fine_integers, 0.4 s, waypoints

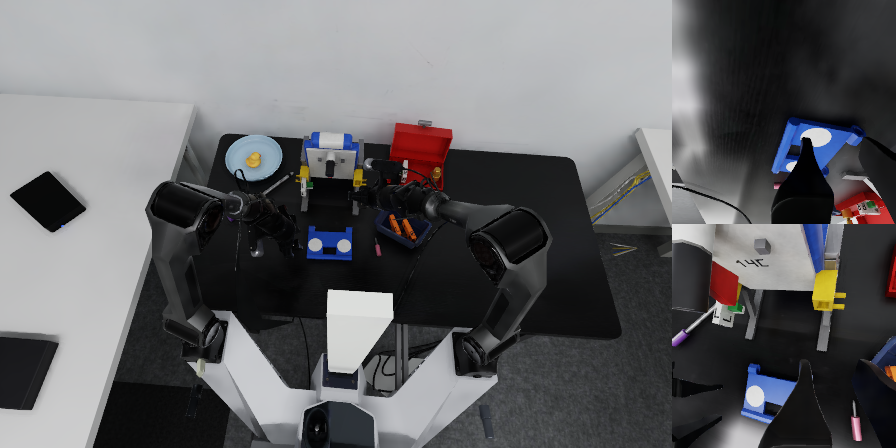R 365 -54 169, 53 34 -78, 16 -94 -30, 36. L 278 127 67, 13 -35 -93, 97 22 5, 44. Camera -150 14 988, 46 1 -89, 5 -100 2
36518,-5357,16853,-26807,-977,-8092,3581,27751,12748,6719,17633,21767,-2819,4365

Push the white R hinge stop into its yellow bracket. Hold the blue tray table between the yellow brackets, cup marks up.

41554,-13320,13099,-26962,598,-11842,3658,25470,4974,6003,20107,20323,-2556,4490
